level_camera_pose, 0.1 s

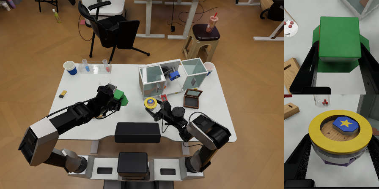R 58 762 381, -74 15 66, 67 2 75, 72. L -132 697 393, 32 61 73, 90 5 -43, 49. Camera 896, 1 86 51, 100 -1 0
R514691345426515566567502575072 L467674348532561573590505457049

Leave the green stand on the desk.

R526692348436517575576501565055 L452683353508566574598509481035
